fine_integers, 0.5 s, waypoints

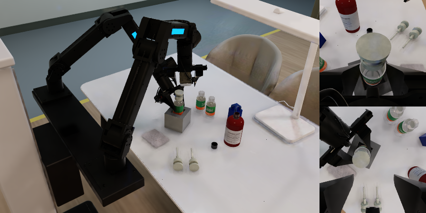R 434 -40 234, 12 6 -99, 79 -61 6, 65. L 431 -11 110, 8 -77 -63, -99 -10 1, 44. Camera -269 -857 871, 47 67 -57, 82 -58 0
43447,-3975,23443,28067,13895,2111,6475,43055,-1102,10995,17896,-16109,8475,4439

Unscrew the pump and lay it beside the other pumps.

43262,-1628,21802,28236,13768,581,6322,43140,-1115,11001,17893,-16130,8518,2987
